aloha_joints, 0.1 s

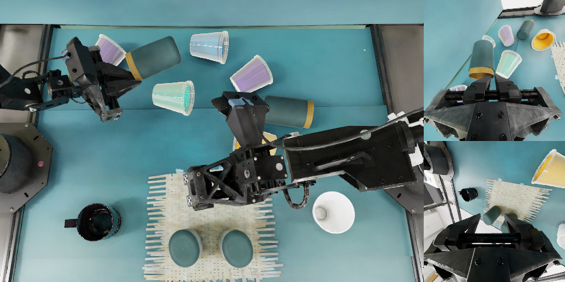R joints 9 6 9 -1 48 87, -73 3 178, -6 47 -88, 19 -86 -47, 64. L joints 38 -5 69 17 -39 2, 183 171 85, 40 -80 -44, -92 -37 -15, 7. Camera -129 4 677, 28 0 -96, 0 -100 0
[0.657, -0.081, 1.208, 0.288, -0.683, 0.027, 0.10, 0.157, 0.097, 0.153, -0.010, 0.835, 1.523, 1.00]

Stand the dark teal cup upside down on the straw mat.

[0.778, -0.116, 1.252, 0.573, -0.844, -0.146, 0.05, 0.045, 0.093, 0.290, -0.017, 0.464, 1.502, 1.00]
